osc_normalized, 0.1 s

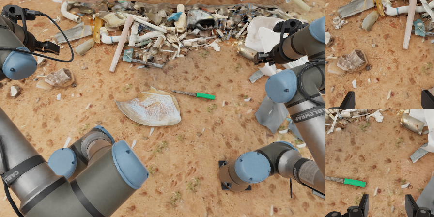R 376 -419 405, 45 -1 -89, 0 -100 1, 54. L 373 438 438, 50 2 -87, 0 -100 -3, 88. Camera -155 -4 989, 47 -1 -88, 1 -100 2

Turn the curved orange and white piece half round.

[0.036, 0.137, -0.088, -0.007, 0.031, 0.025, -0.06, 0.000, 0.000, 0.000, 0.000, 0.000, 0.000, -1.00]
